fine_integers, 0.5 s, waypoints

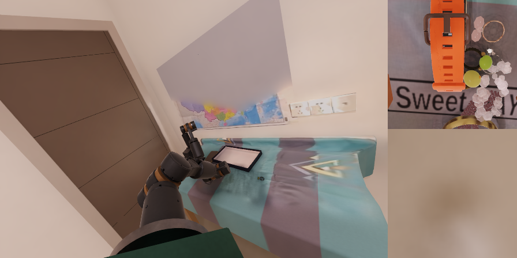R 515 -419 -253, 54 1 -84, -2 -100 -2, 72. L 228 837 96, 1 0 -100, 75 66 1, 48. Base. Head 77 37. Camera 199 39 609, 11 94 -31, 90 -23 -38
51538,-41868,-25303,-30024,438,-8756,7200,22828,83670,9640,12838,28606,123,4760,0,0,0,13429,6451

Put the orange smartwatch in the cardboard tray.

51539,-41868,-25304,-30012,433,-8773,7200,22591,83502,5103,12630,28795,111,4608,-3,0,-1,13403,6461
